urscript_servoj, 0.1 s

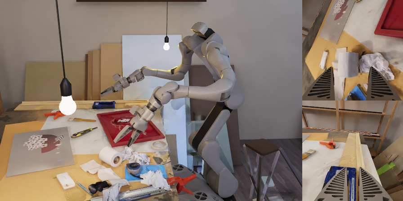R joints -64 -26 20 -110 30 -42 -8, 593 -525 102, 84 -26 -47, -26 -96 7, 33. L joints 27 63 31 -108 3 44 -40, 653 343 111, 64 -8 -77, -73 -39 -56, 103. Camera 982 1685 855, -32 -88 -34, -94 34 0
servoj([-1.1130, -0.4608, 0.3532, -1.9255, 0.5179, -0.7289, -0.1320]) # right
rq_move(186) # right
servoj([0.4726, 1.0978, 0.5396, -1.8828, 0.0450, 0.7656, -0.6897]) # left
rq_move(36) # left

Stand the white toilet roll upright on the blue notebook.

rq_move(182) # right
servoj([0.4072, 1.0740, 0.5945, -1.8340, 0.0896, 0.7529, -0.7248]) # left
rq_move(32) # left
